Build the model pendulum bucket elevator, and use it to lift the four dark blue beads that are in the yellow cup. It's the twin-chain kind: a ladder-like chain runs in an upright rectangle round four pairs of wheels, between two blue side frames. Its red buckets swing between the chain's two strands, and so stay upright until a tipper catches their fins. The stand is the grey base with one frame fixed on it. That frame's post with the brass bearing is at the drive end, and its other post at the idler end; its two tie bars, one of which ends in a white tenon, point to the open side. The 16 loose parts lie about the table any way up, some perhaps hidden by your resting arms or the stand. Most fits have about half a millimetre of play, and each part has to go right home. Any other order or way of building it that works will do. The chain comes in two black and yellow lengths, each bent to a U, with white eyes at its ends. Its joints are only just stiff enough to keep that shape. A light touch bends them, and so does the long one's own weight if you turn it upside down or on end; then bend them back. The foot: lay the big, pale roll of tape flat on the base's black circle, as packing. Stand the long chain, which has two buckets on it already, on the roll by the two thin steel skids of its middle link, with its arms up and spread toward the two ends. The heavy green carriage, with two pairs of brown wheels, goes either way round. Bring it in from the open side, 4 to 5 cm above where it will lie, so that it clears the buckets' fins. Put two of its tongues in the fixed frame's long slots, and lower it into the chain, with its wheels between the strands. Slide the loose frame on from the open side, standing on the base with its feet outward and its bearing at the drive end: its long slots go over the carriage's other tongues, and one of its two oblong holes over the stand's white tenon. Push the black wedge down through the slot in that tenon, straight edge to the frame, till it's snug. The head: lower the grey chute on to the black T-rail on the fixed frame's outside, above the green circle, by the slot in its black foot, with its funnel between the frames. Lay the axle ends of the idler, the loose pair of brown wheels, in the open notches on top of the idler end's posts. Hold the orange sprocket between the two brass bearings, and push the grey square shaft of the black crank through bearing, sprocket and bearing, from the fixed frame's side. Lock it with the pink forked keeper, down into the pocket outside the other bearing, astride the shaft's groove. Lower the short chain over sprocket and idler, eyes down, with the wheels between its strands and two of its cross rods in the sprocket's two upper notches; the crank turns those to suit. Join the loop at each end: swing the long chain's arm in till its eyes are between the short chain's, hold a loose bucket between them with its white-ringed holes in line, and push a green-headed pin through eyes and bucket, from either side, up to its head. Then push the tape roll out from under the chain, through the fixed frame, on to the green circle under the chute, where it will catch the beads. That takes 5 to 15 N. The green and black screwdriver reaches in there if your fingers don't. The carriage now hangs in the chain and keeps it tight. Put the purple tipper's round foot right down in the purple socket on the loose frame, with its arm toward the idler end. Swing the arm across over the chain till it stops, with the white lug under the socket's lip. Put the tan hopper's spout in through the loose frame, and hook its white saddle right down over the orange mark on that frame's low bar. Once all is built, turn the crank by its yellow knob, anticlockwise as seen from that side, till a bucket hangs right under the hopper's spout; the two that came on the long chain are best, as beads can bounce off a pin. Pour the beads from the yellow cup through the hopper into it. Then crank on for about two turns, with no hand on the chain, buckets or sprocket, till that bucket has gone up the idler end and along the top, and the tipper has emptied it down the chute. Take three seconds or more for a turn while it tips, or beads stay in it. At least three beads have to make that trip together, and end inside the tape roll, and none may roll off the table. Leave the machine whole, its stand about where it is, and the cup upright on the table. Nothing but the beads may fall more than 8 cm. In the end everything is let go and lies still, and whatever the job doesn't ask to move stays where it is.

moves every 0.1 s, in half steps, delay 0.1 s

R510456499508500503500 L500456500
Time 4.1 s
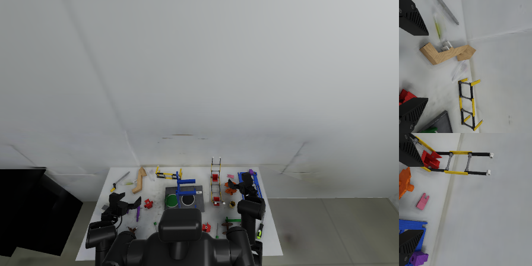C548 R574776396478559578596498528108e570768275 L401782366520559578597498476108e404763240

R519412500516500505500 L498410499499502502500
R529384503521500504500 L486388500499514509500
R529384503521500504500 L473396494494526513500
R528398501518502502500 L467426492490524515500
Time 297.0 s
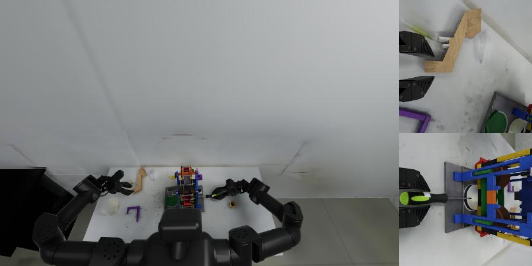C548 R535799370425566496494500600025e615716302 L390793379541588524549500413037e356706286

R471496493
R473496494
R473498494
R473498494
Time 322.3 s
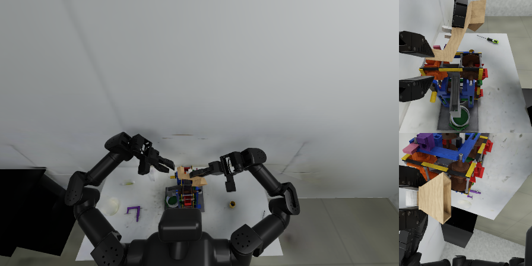C548 R499708361420560504442424471030e607706320 L468712371559581504419559493037e378693326

R533504505477512502490 L462550485488478504500
R534502506476514503490 L455554485488474504500
R533502508479514503490 L458550487489478505500
R533502505477512502490 L459548485488478504500
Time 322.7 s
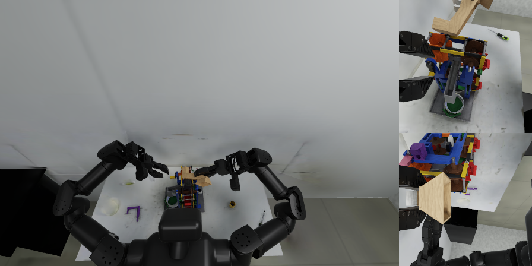C548 R505708361419558502442419488030e611704314 L459722369555583508420555475037e369696316

R536502504474514502490 L457552486488476504500
R532502506477514502490 L458550487488478504500
R533504505478512500490 L462550485488478504500
R534502503476512503490 L455554485488474504500
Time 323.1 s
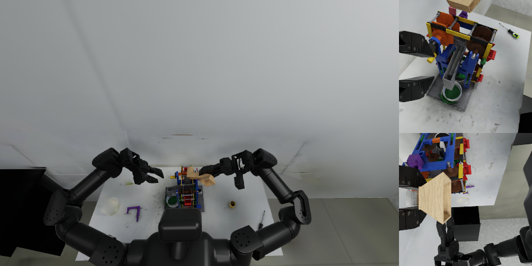C548 R511707362418557499443418507030e614703309 L451731367551585510424550458037e363698307

R533502505479512503490 L459548485489478505500
R534502506477514502490 L461548486488478504500
R536500504474514502490 L457552486488476504500
R531502504479512503490 L458550487488478504500
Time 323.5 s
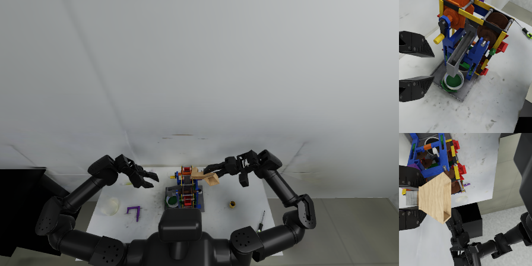C548 R517707363416554497447419525030e616701304 L442740365546588512431544442037e359700298

R531504504479512503490 L459548485488478504500
R536502504474514502490 L455552485488474504500
R533502505477512502490 L459548485488476504500
R531506504479512503490 L462550485488478504500
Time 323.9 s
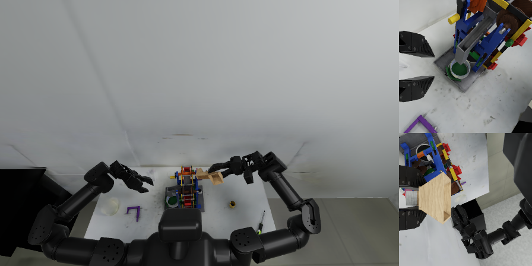C548 R523707363415552496452423542030e618700299 L433749362541590512441537428037e357701290

R532510502476512503490 L457554486488476504500
R529510503477510502490 L459548485488478504500
R526516500476510503490 L459548485489476505500
R524522499473512504490 L455552485489474505500
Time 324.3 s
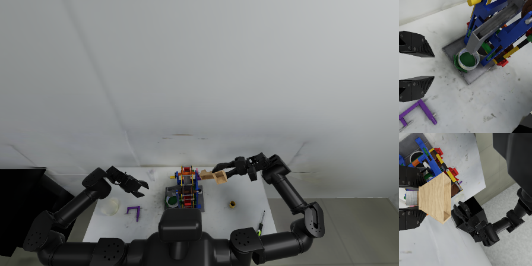C548 R528708363413549494457430557030e620698295 L424758360536592512452529417037e356702283

R521524497476510503490 L461548484488478504500
R517528492478508505490 L459548485488478504500
R517534492473508504490 L455554485488474504500
R516534494476508503490 L459550485488476504500
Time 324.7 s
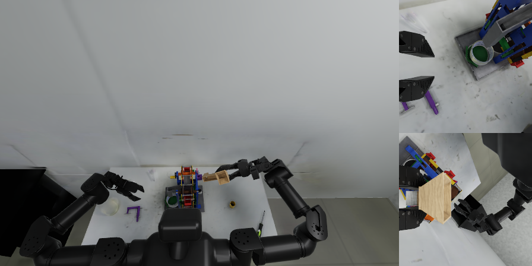C548 R532713363411545493464439571030e621697291 L416768358531594511466522408037e355702278

R515534495475508505490 L459550485488478504500
R515538495474510507490 L454552486488474504500
R512536496477508506490 L455548485488476504500
R510540499477508506490 L458548484489476505500
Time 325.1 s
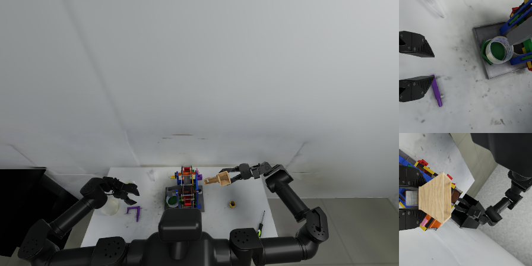C548 R534719362409540491470451582030e621697289 L407777355527596508482513403037e355702275

R509544504473508508490 L452554485489474505500
R508542503476506508490 L458550484488478504500e499490497
R503546507477506509490 L456550483488476504500e501492503
R498552511477506513490 L452552485487474506500
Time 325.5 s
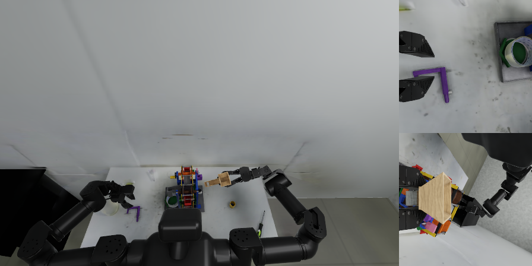C548 R536726362406534489476462590030e621699289 L399786353523597506496507400037e355702274

R498548511478506512490 L458548484488476504500
R494556513474506514490 L479526491494488501500
R492564519471508519490 L494510494
R496550509480504513490
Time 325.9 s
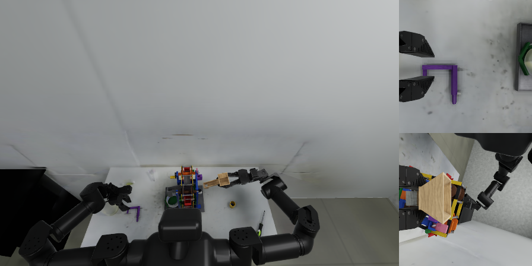C548 R535735365403523489483475595030e620703292 L392793351520598503510501400037e355702274

R497544508482504510490 L499504497
R498540513481504511490
R495550508479504510490
R498530506488504507490
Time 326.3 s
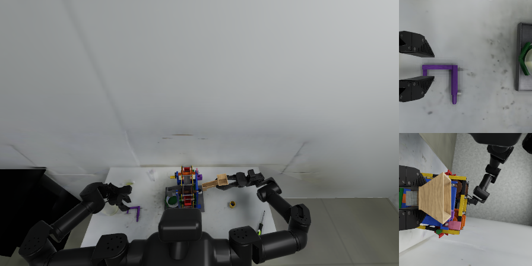C548 R534745367401512489488489599030e618710297 L392793351520598503510501401037e355702274

R499522504491502506490
R500522507491502506490
R498524506489502505490
R499520504492502504490e493522500
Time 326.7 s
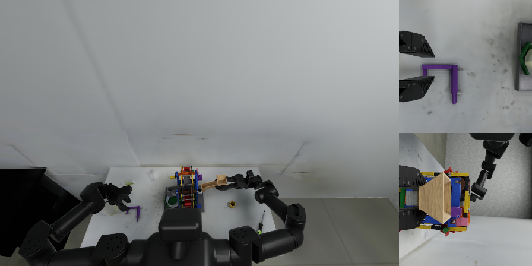C548 R533750369401507490490496599030e616714299 L392794351520598502510500401037e355702274

R501516503492502504490e494520498
R501514503493502503490
R501512503495502504490
R499510504495502504490
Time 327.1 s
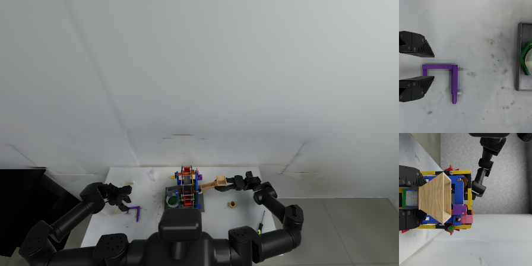C548 R533754370400503492492502600030e615718299 L392794351520598502510500401037e355702274

R501512503495500504490
R502508501
hold
hold
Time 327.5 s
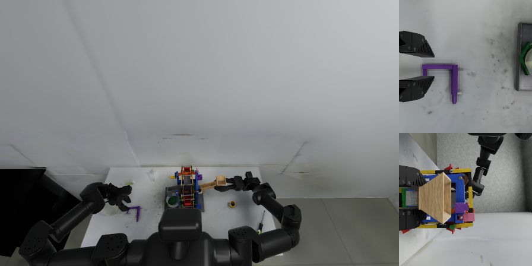C548 R532755370400501492492504600030e614719300 L392794351520598502510500401037e355702274

hold
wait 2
R473500497 L504514501500500500485
R446498495 L506530502500500500485
R430498490 L510538499497500501488
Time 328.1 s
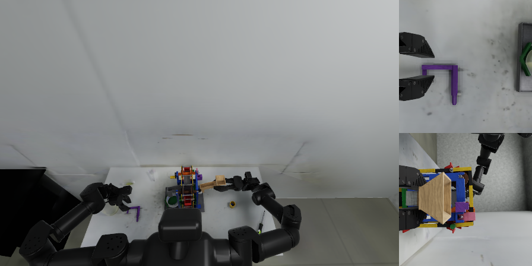C548 R531756370400501493493504600030e614719300 L392794351520598503510501401035e355702274

R432496491 L508538498499500502495
R458496494 L504522501
R464504496 L503520499
R463514497 L503522502
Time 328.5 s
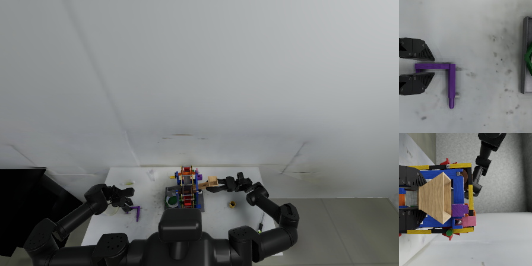C548 R519756369400501492492504600030e613721302 L394801351520598502511500401023e355704277

R460514495 L504524498
R478508497 L503512499
R485510497 L502504501
R485516497
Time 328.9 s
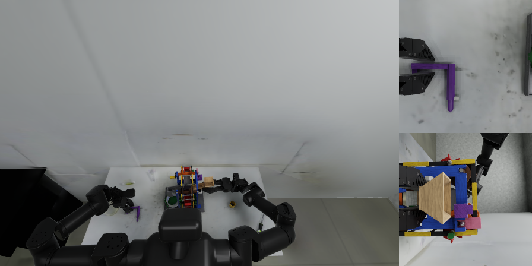C548 R513758369400501492492504600030e611724304 L394804351520598502511500401023e355705278

R485516497
R488512500
R490510501
R490510501
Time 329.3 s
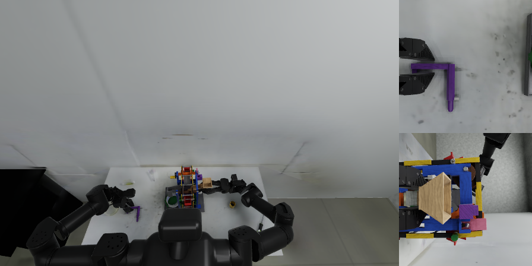C548 R511761368400501492492504600030e610725304 L394805351520598502511500401023e355705278

R490510501
R491510499
R494508498
R497504501
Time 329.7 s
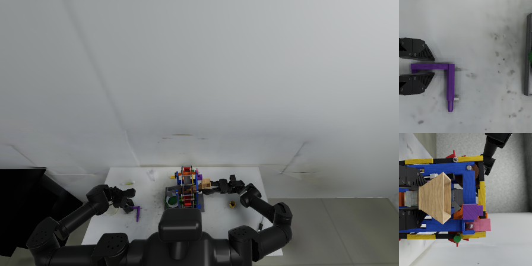C548 R509763368400501492492504600030e609727305 L394805351520598502510500401023e355705278

hold
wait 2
R497506501
R494512501
R496512499
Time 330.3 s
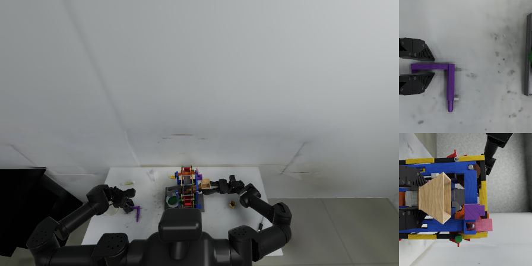C548 R508764368400501492492504600030e609728305 L394805351519598502510500401023e355705278

R496512499
R497514501
R498514499
R499514497
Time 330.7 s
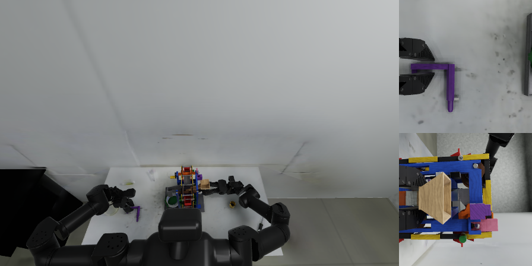C548 R508766368400501492492504600030e607729306 L394805351519598502510500401023e355705278

R499516497
R498516499
R500516500
R500500500500500500490
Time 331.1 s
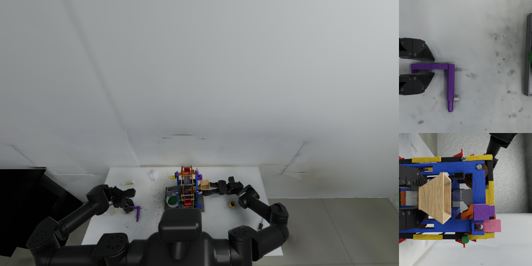C548 R508767368400500492492503600030e607730306 L394805351519598502510500401023e355705278

hold
hold
hold
hold
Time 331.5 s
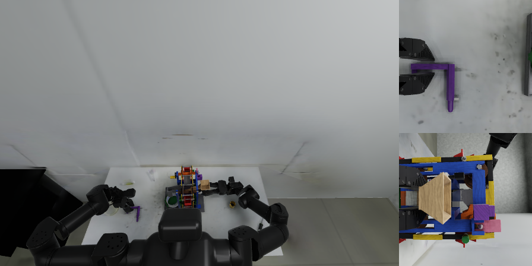C548 R508768368400500492492503600030e606731306 L394805351519598502510500401023e355705278

R501502498
R504502498499500502490
R504506498
R503510499
R500508500
R500510500
